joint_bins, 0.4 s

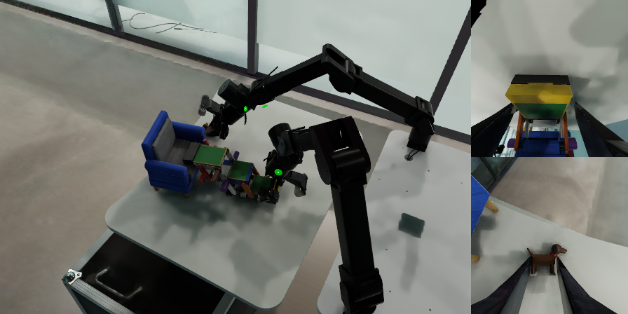R joints 16 154 120 -13 -1 -3, 621 -96 18, 62 21 -76, 36 -93 4, 41. L joints -42 125 78 -32 -17 126, 353 45 28, 33 9 -94, -24 97 1, 93. Camera 58 757 1024, 32 -58 -75, -88 -48 0

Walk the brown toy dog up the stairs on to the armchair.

128 72 43 160 112 138 0 120 98 133 88 127 114 255
